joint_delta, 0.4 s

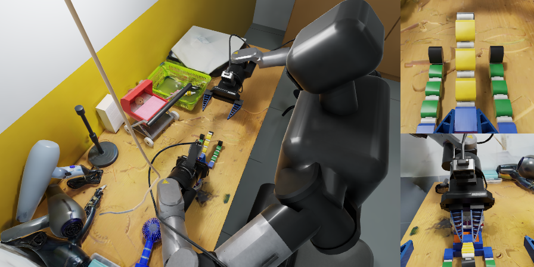R joints -33 -65 40 -80 23 -72 -17, 344 -114 160, -5 99 -11, 100 5 0, 100. L joints -44 62 -63 -97 -39 -36 4, 336 34 52, 5 -90 -44, -100 -6 0, 18. Camera 118 469 866, 27 -53 -81, -89 -45 0

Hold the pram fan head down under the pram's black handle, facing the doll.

R479458486393541562542501 L500500500500500500500482
